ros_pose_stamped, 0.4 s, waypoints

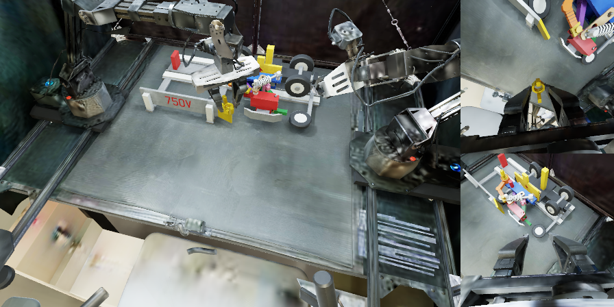R 55 -243 210, 50 49 -71, 70 -71 1, 44. L -67 -23 201, 3 -1 -100, 62 -79 3, 27. Camera -563 -161 708, 57 15 -81, 25 -97 -1
right_pose: {position: {x: 0.0550, y: -0.2433, z: 0.2103}, orientation: {x: -0.854, y: -0.353, z: -0.354, w: 0.143}}
right_gripper: {position: 0.0441}
left_pose: {position: {x: -0.0669, y: -0.0231, z: 0.2009}, orientation: {x: 0.945, y: 0.326, z: 0.011, w: 0.010}}
left_gripper: {position: 0.0272}

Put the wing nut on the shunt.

right_gripper: {position: 0.0442}
left_pose: {position: {x: 0.0352, y: -0.0126, z: 0.2277}, orientation: {x: 0.846, y: 0.533, z: 0.007, w: 0.016}}
left_gripper: {position: 0.0152}
